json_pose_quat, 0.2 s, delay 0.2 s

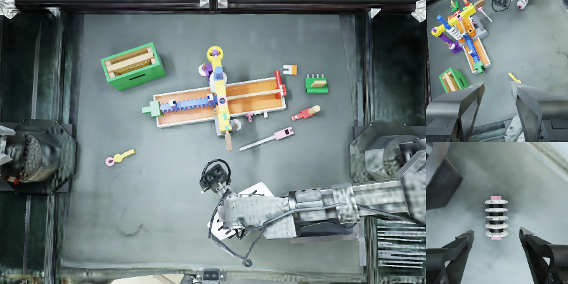R -135 -87 65, -18 -18 -97, -62 79 -3, 63. L 16 319 319, 2 -70 -72, -93 25 -26, 31. Camera -5 -7 717, 7 1 -100, 1 -100 0
{"right": {"position": [-0.135, -0.087, 0.065], "rotation": [0.116, 0.321, -0.938, 0.057], "gripper": 0.063}, "left": {"position": [0.016, 0.319, 0.319], "rotation": [0.205, 0.526, -0.764, 0.314], "gripper": 0.031}}

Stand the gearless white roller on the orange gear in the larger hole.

{"right": {"position": [-0.138, -0.090, 0.053], "rotation": [0.116, 0.322, -0.938, 0.060], "gripper": 0.064}, "left": {"position": [0.011, 0.308, 0.320], "rotation": [0.202, 0.514, -0.776, 0.306], "gripper": 0.032}}
